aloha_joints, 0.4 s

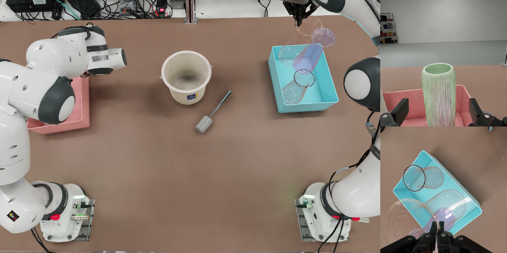R joints 10 33 5 -62 -12 80 -122, 640 -415 332, -21 -24 -95, 63 70 -32, 3. L joints -42 38 26 -112 56 101 -142, 551 620 163, -1 98 -21, 100 1 -2, 86. Camera -62 -14 1057, 35 2 -94, 0 -100 -2
[-0.726, 0.663, 0.450, -1.950, 0.979, 1.759, -2.485, 1.00, 0.181, 0.578, 0.096, -1.085, -0.213, 1.392, -2.133, 0.04]

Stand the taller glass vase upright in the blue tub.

[-0.717, 0.695, 0.451, -1.928, 0.953, 1.745, -2.508, 1.00, 0.165, 0.556, 0.096, -1.115, -0.239, 1.367, -2.162, 0.00]
